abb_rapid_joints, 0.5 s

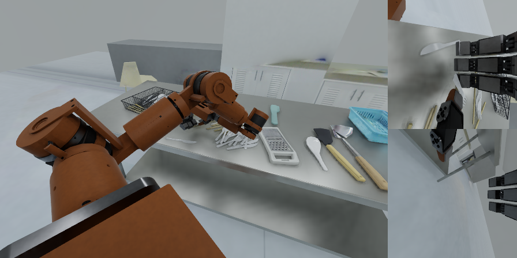R joints 109 -81 -140 -45 -98 95 148, 501 -437 -225, 58 13 -80, -15 99 5, 114, tips -129 -30 147, -227 -163 111, -203 -195 109, -176 -221 96. L joints -23 94 -110 63 -85 -125 61, 508 622 38, -6 6 -100, -86 50 8, 15, tips -133 69 119, -113 85 116, -88 109 116, -64 133 105. Torso joints 385. Base. Head 53 35. Camera 57 44 513, 50 65 -57, 80 -60 0
T_ROB_R: MoveAbsJ [108.9,-80.5,-140.4,-45.4,-98.3,94.6,147.8], vmax, fine, tool0;
T_ROB_R: g_MoveTo 114.0;
T_ROB_R: Set_thumb [-129.1,-29.8,147.3];
T_ROB_R: Set_index [-226.7,-162.5,111.1];
T_ROB_R: Set_middle [-203.2,-194.6,108.6];
T_ROB_R: Set_ring [-176.0,-220.9,95.5];
T_ROB_L: MoveAbsJ [-23.0,93.7,-109.5,63.5,-85.2,-125.3,61.1], vmax, fine, tool0;
T_ROB_L: g_MoveTo 14.7;
T_ROB_L: Set_thumb [-133.3,69.4,119.2];
T_ROB_L: Set_index [-113.0,85.2,115.7];
T_ROB_L: Set_middle [-87.8,109.4,115.7];
T_ROB_L: Set_ring [-64.5,133.3,104.8];
Set_torso [385.0];
Set_base [0.0,0.0,0.0];
Set_head [52.9,34.7];

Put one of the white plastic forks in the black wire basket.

T_ROB_R: Set_thumb [-129.0,-29.9,147.3];
T_ROB_R: Set_index [-226.6,-162.5,111.2];
T_ROB_R: Set_middle [-203.0,-194.4,108.8];
T_ROB_R: Set_ring [-175.3,-220.4,96.1];
T_ROB_L: MoveAbsJ [-26.0,94.0,-108.9,65.3,-86.7,-125.0,62.1], vmax, fine, tool0;
T_ROB_L: g_MoveTo 13.8;
T_ROB_L: Set_index [-112.8,85.0,115.6];
T_ROB_L: Set_ring [-65.0,133.8,105.0];
Set_head [52.8,34.7];
